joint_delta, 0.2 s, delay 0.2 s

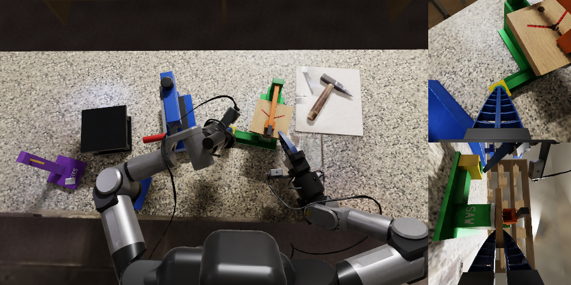R joints -47 -83 86 -123 72 55 -40, 465 -191 109, 89 45 0, 0 0 100, 14. L joints -75 44 -53 -101 59 73 56, 494 -4 75, 47 -35 -81, -60 -80 0, 0. Camera 147 1 1083, 28 5 -96, 2 -100 -4

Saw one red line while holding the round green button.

R497502499511501494508486 L502499498500503502500500
